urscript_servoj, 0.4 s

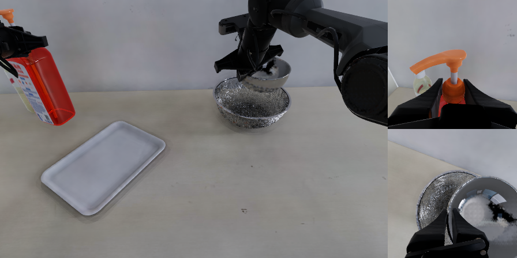R joints 26 134 -127 -5 58 1, 566 -140 150, 49 6 -87, 28 -96 9, 10. L joints 11 106 -69 1 -19 2, 546 380 263, 97 15 -21, 15 -99 0, 35. Camera 4 -27 457, 75 2 -66, 1 -100 -2
servoj([0.4457, 2.3322, -2.2203, -0.0795, 1.0122, 0.0120]) # right
rq_move(230) # right
servoj([0.1888, 1.8489, -1.2096, 0.0115, -0.3289, 0.0410]) # left
rq_move(167) # left

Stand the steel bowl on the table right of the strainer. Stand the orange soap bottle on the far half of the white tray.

servoj([0.3959, 2.3051, -2.1658, -0.0733, 0.9870, -0.0146]) # right
rq_move(255) # right
servoj([0.1634, 1.8115, -1.1601, 0.0632, -0.3331, -0.0121]) # left
rq_move(255) # left
